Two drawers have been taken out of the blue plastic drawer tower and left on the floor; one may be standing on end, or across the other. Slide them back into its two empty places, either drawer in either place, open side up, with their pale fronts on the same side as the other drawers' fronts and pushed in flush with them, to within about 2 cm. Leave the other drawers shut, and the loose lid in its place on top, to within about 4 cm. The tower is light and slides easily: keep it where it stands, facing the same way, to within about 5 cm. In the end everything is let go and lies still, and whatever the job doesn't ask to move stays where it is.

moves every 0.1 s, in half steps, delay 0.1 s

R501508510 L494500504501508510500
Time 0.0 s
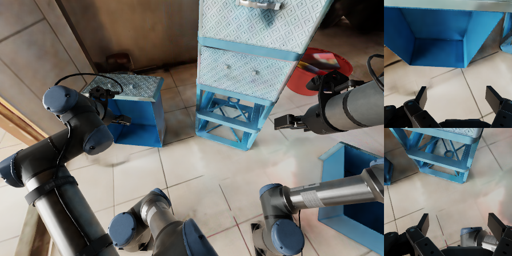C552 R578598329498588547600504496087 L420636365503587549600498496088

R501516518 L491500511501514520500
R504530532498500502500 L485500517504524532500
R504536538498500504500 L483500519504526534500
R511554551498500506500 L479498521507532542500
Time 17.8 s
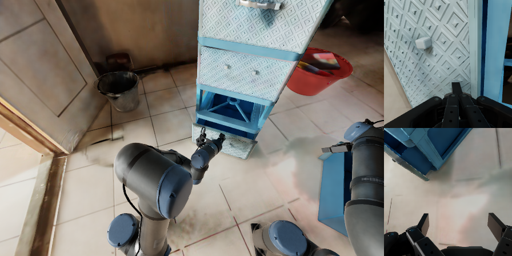C552 R666665349462586533590526536087 L550697388551550570529413540000

R643504505487470479500 L512502537
R642504503487470479500 L510502529
R644502503487470479500 L510502525
R644502503489470479500 L505504516
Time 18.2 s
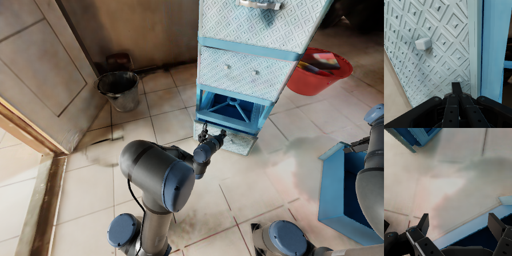C552 R692666350469593519585518550087 L553697394551550570529413540000

R644502503491468479500 L502502508
R642506503491468479500
R642506503493468478500
R642510501493470478500
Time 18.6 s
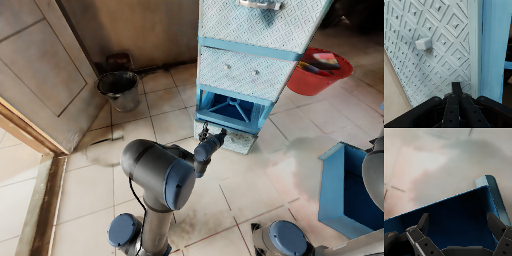C552 R719667351480598507575511565087 L553697395551550570529413540000

R644512501495470478500
R634520502495472480500
R626524502497472482500
R604536502497478484500
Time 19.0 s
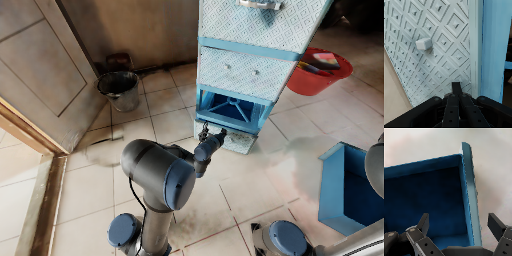C552 R744669351492600501562504578087 L553698395551550570529413541000

R588542501499480486500
R554550501500488492500
R532550502500492496500
R510534501
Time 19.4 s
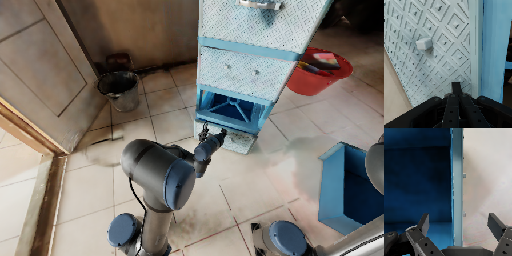C552 R759677352499600500554500584087 L553698395551550570529413541000

R504518500
hold
hold
R502526502 L502500508
R504550506 L507500518
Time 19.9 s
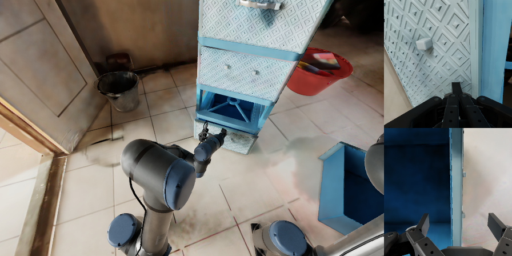C552 R760680352500600500553500585087 L553698395551550570529413541000

R504578506 L510500527
R502586506500498500500 L510500531
R500588504500498500474 L510500531
R500580502500498500474 L512500529
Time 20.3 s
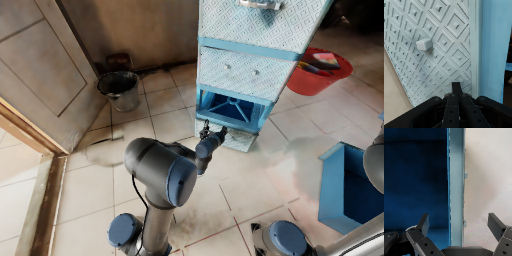C552 R760694353500600500553500585087 L555698400551550570529413541000

R498562502500500500475 L510500525
R498546500500500500492 L507500522
R498524500500500500460 L503500512
R500514500500500500460 L500500506
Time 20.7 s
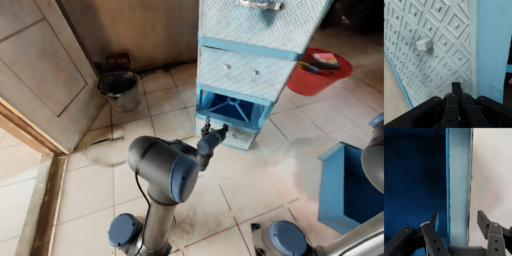C552 R760704353500600500552500585061 L557698404551550570529413541000

R500506502500500500460 L489498479500500500540
R500504502500500500460 L479496457500500500540
R498502500500500500470 L468484432500500500540
R498502500500500500472 L463474422500500500540
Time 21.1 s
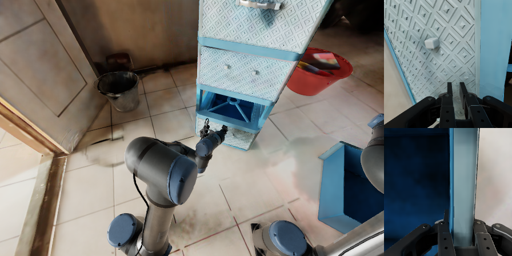C552 R760705353500600500552500585028 L555698400551551570530414541020

R498502500500500500472 L451452413496498500540
R498500500500500500472 L442438409494498500540
L435412418492498502536
L434400428492500502523
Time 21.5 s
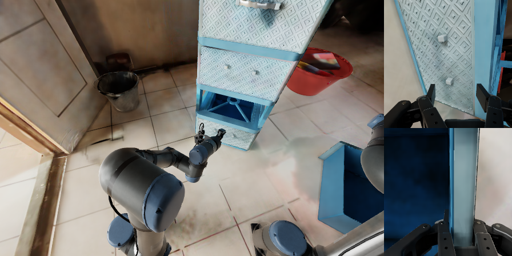C552 R760705353500600500552499585028 L546690384550553569530415544071

L432384442490500503510
L435382448488498503500
L435378458488498503500
L438376462490498503500
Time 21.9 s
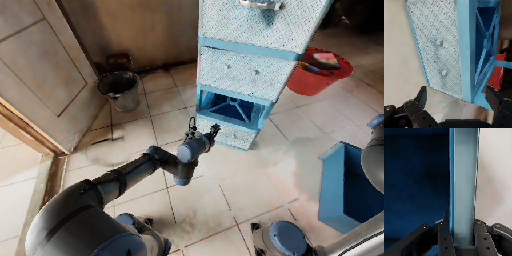C552 R760705353500600500552499585028 L533670374548559565531419550087

L436374466490498501500
L438372466490498503500
L438370470488498503500
L440370470490498503500
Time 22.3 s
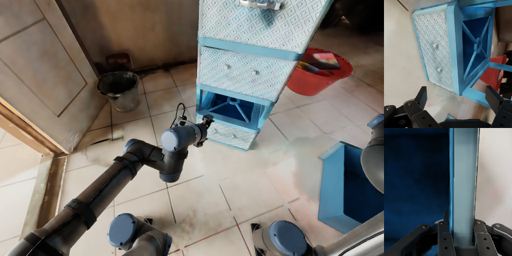C552 R760705353500600500552499585028 L522647367547564561532423556087

L438372470490496501500
L440372470490496501500
L440372472488498503500
L440372472490498503500
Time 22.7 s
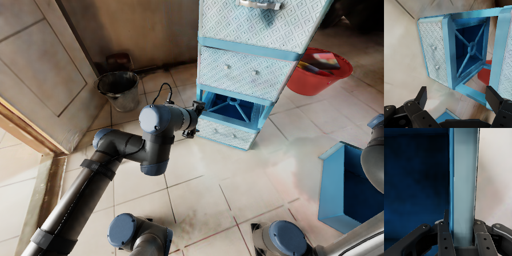C552 R760705353500600500552499585028 L511624362545569557532428562087

L444382473492498502500
L448390475492496500500
L459408480492498500500
L463418482494498500500
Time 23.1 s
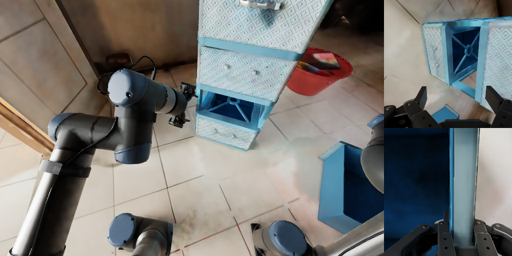C552 R760705353500600500552499585028 L501603358543573553532433567087

L471438488496498500500
L475446489496498500500
L486472493
L494488496
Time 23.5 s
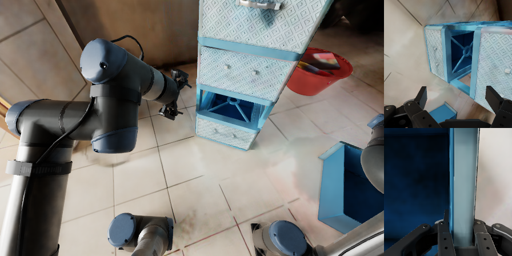C552 R760705353500600500552499585028 L496592355542575552531435569087

hold
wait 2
R496478500
R494454500500502500490
R482420501500508500490
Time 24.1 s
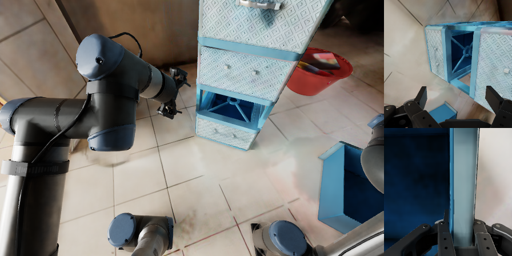C552 R760704353500600500553500585028 L495591355542575551531435569087

R476398503502514498490
R452378503504526498490
R440366502506532496490
R410352499506544496490
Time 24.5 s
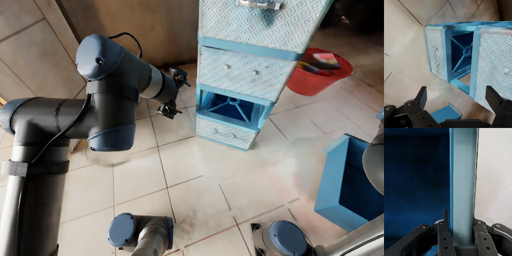C552 R754687353500600501562499579028 L495591355542575551531435569087

R395348494506548494490
R375348488506554494490
R369350482504554494490
R356362475504550496490
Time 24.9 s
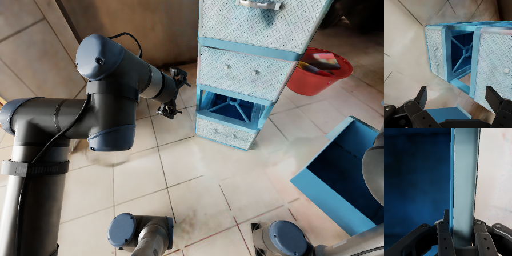C552 R735660351505600503583494556028 L495591355542575551531435569087

R352368469502548496490
R345380457502542496490
R343386451500540498490
R338398442500534500490
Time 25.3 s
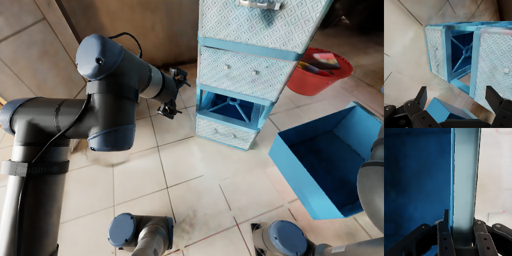C552 R708637345508600502595492529028 L495591355542575551531435569087

R334406440500530500490
R330416436500528500490
R328422434500526500490
R326432432500526500490
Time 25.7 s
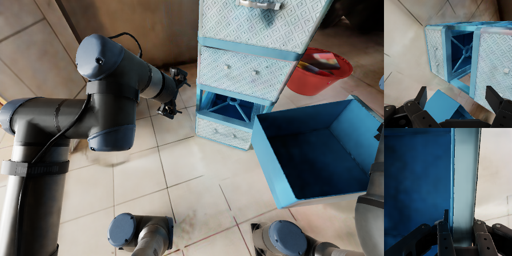C552 R678621335508600500599492510028 L495591355542575551531435569087

R324438433500526500490
R320448435500528498490
R320452437502528496490
R320460443502530494490
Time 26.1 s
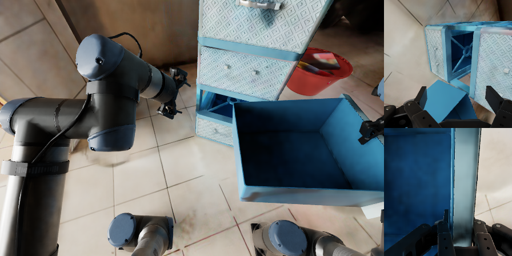C552 R645610323508600498599491493028 L495591355542575551531435569087

R324466447500530494490
R335472452500532494490
R343476453500530492490
R339482452497536490490
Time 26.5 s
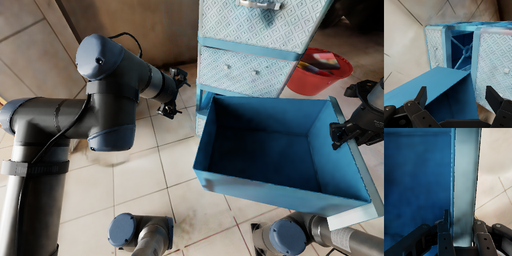C552 R614605313512599495596487474028 L495591355542575551531435569087

R331482450495538488490
R320486445491546485490
R314488443489550481490
R320492443485554481490
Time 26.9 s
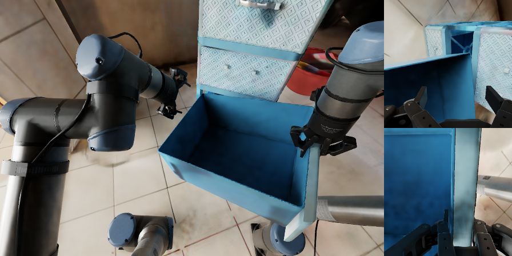C552 R582602304519597487584477451028 L495591355542575551531435569087

R328494444483556481490
R343502447481558485490
R349508451481560487490
R361518458486560493490
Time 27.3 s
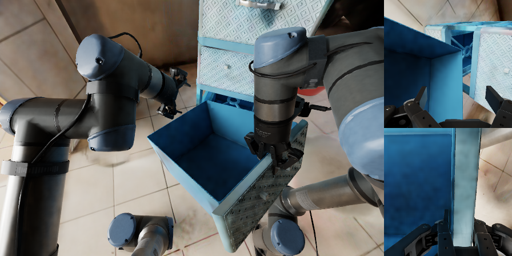C552 R551602294522592469559462429028 L495591355542575551531435569087

R365524462488560495490
R378540471496562498490
R387550479502562500490
R403564492514560503490
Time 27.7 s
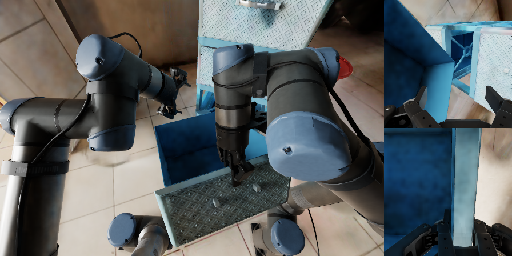C552 R527608288510590457526456414028 L495591355542575551531435569087

R412568499520558503490
R426576510528556500490
R435578516530554496490
R451574521532546494490
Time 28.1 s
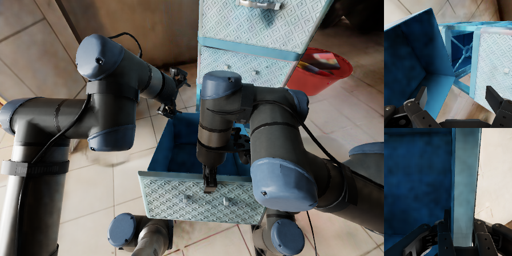C552 R511621288496595469493468405028 L495591355542575551531435569087

R459568524530542492490
R472558530528534492490
R478552533523530491490
R490538539518520493490
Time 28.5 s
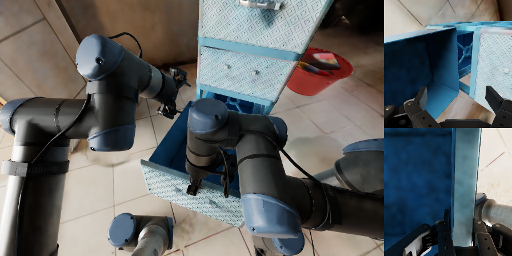C552 R504633293495599488467487406028 L495591355542575551531435569087

R499530542514516493490
R504514530508508498490
R503504514
hold
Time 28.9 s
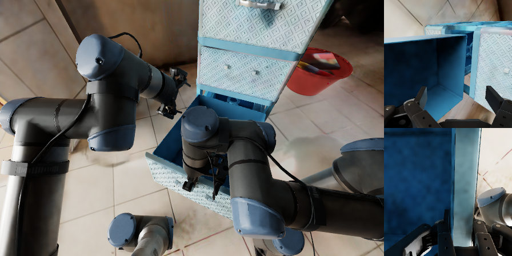C552 R503639299499600496459496409028 L495591355542575551531435569087

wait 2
R509496511502500502490
R515496523506500502490
R520496533
R516498535
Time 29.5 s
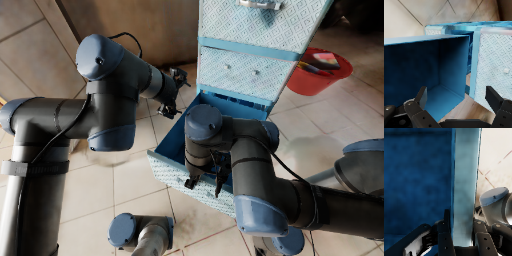C552 R505638302498600498459497409028 L495591355542575551531435569087

R514492533
R512484531
R512484531
R512492533
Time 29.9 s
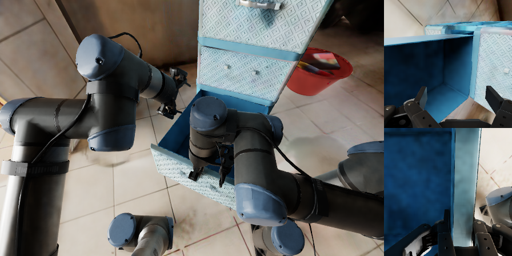C552 R508636308498600499459498409028 L495591355542575551531435569087

R508504536
R504508534502500498490
R496512534
R492512535
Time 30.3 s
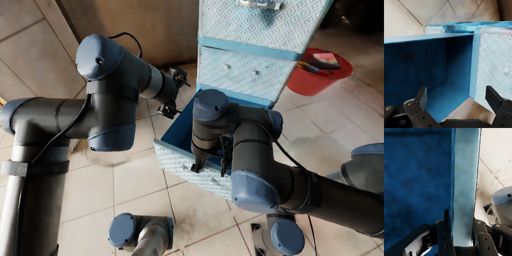C552 R509637314498600499459498409028 L495591355542575551531435569087

R500514536504498500490
R514514535
R526518534506496498490
R530518532
